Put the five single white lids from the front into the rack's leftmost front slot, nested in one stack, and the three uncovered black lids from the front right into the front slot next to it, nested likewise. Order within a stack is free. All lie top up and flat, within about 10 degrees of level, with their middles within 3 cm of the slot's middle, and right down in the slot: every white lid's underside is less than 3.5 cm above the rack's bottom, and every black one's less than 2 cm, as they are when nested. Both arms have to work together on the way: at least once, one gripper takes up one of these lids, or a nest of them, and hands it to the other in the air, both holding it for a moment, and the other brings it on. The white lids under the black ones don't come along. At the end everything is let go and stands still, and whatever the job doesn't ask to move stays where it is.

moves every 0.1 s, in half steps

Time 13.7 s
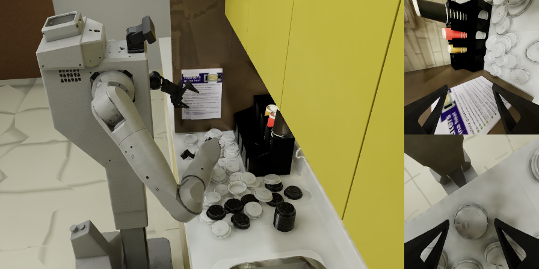C535 R491821626466593516541500591089e480758514 L490754692583555512446584492089e361756747

R500514500
R500518500
R498518499
R500516500
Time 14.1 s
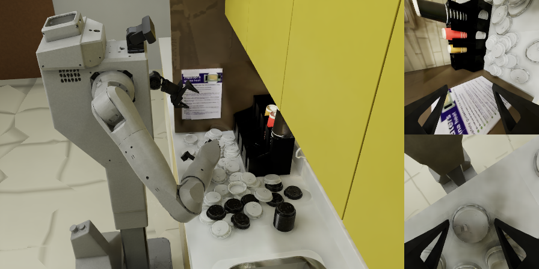C535 R491824626466593516541500591089e480759514 L490754692583555512446584492089e361756747

R500512500
R500508500500500500495
R498502499500500500495
R500500500500500500492
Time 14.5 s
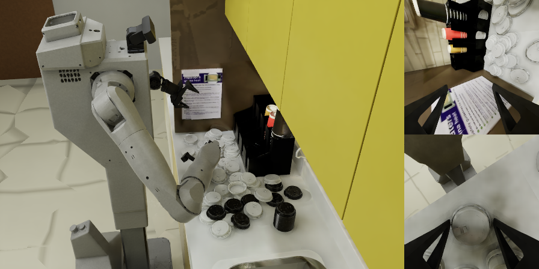C535 R491825626466593516541500591083e480759514 L490754692583555512446584492089e361756747

R500502500500500500492
R500502500500500500492
R500500500500500500492
R500500500500500500492
